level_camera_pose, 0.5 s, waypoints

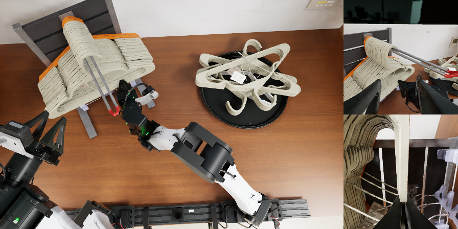R -183 748 414, -36 1 93, -1 100 -2, 6. L -276 505 187, 35 6 94, 94 -6 -34, 46. Camera 900, -1 93 36, 100 1 0
R454687354464501593499600498006 L431626297535506594594494466046

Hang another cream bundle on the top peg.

R454688355464502593499600498000 L431626297535506594594493466046
